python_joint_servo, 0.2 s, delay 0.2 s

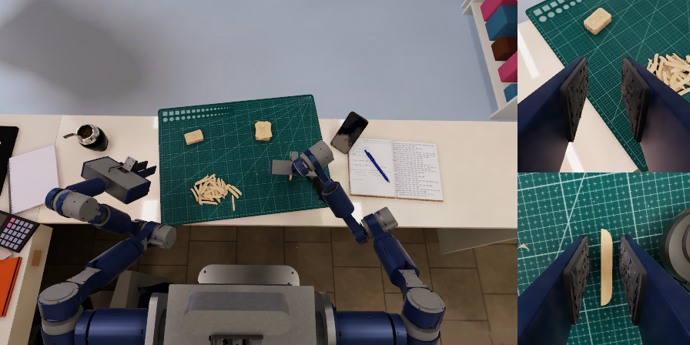R joints -47 90 56 -92 12 111 39, 490 -147 18, 34 -2 -94, -4 -100 1, 21. L joints -127 -108 93 -143 -4 144 15, 425 300 178, 54 -35 -76, -50 -87 5, 24. Camera 70 -22 1127, 34 -1 -94, 1 -100 2
right.servo_j([-0.827, 1.568, 0.970, -1.608, 0.216, 1.938, 0.681])
right.gripper.move(0.021)
left.servo_j([-2.211, -1.892, 1.630, -2.495, -0.072, 2.513, 0.261])
left.gripper.move(0.024)

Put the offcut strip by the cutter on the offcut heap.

right.servo_j([-0.828, 1.565, 0.970, -1.613, 0.216, 1.936, 0.681])
right.gripper.move(0.000)
left.servo_j([-2.207, -1.899, 1.637, -2.500, -0.074, 2.511, 0.263])
